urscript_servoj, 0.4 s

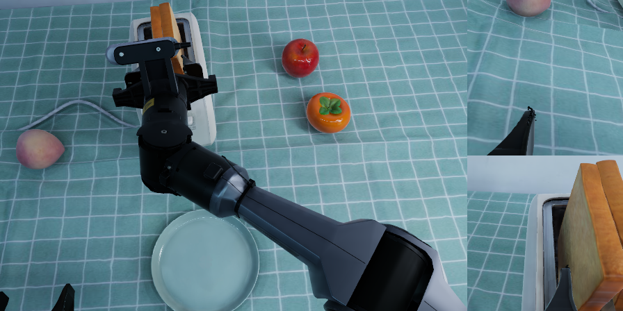R joints 50 128 -113 -65 47 77, 479 74 199, 90 5 -44, 7 -100 3, 57. L joints -6 1 1 -1 28 -15, 165 278 100, 90 -9 -43, 0 -98 21, 100. Camera 91 -1 682, 43 -3 -90, -8 -100 0
servoj([0.8804, 2.2353, -1.9786, -1.1271, 0.8244, 1.3425]) # right
rq_move(110) # right
servoj([-0.1061, 0.0133, 0.0110, -0.0115, 0.4964, -0.2632]) # left
rq_move(0) # left

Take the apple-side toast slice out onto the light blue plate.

servoj([0.8428, 2.3103, -2.0799, -1.0911, 0.7899, 1.2795]) # right
rq_move(135) # right
